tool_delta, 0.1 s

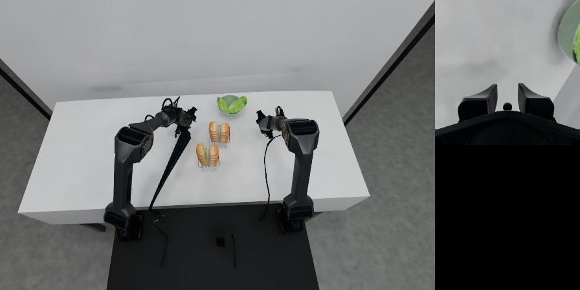R 226 1003 671, -7 85 52, -44 -50 75, 27. L -125 969 658, 21 89 39, -59 44 -67, 30. Camera 1071, 0 87 48, 100 -1 0

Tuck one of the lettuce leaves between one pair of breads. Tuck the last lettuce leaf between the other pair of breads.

R466572512462484468498 L495431529520479534499
